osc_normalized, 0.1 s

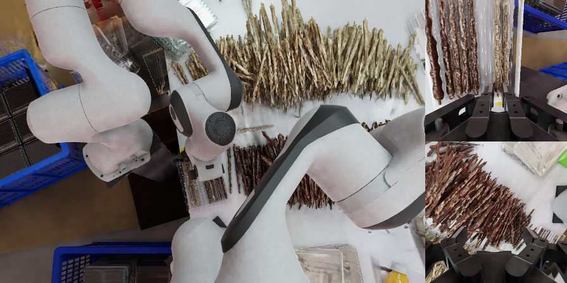R 331 -223 309, -1 -3 -100, -100 0 1, 85. L 102 47 35, -25 12 -96, -86 42 28, 11. Camera 73 -97 994, 12 14 -98, 77 -64 0

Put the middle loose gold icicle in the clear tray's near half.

[0.000, 0.000, 0.000, 0.000, 0.000, 0.000, -1.00, 0.000, 0.000, 0.000, 0.000, 0.000, 0.000, 0.94]
